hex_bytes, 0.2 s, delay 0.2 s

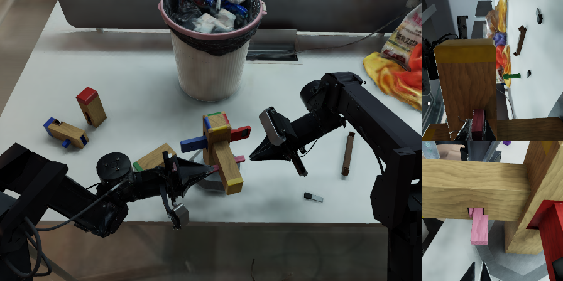R 109 597 386, -82 53 -22, -27 -1 96, 3. L 2 590 347, 97 0 25, 0 100 0, 7. Camera 716, 2 81 58, 100 -2 0

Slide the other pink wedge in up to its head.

80680180180D8077FFF5F800800800800800800FFF
